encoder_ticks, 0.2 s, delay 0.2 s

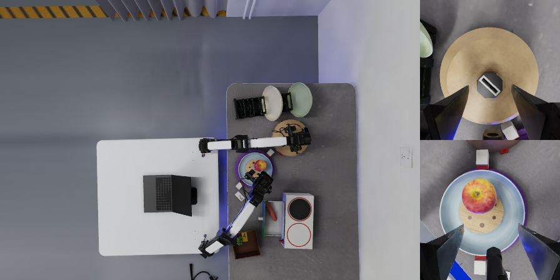R joints 55 128 124 -65 -3 8, 302 120 130, 16 31 -94, 73 -68 -10, 79. L joints 4 130 128 -72 -3 -13, 499 333 118, 23 7 -97, 27 -96 0, 63. Camera 63 333 2005, -1 0 -100, 100 -2 -1
2676,3506,3463,1305,2018,2137,79,2090,3528,3499,1226,2012,1905,63

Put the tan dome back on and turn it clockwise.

2604,3439,3400,1251,1963,1858,44,2091,3532,3478,1252,2012,1906,64
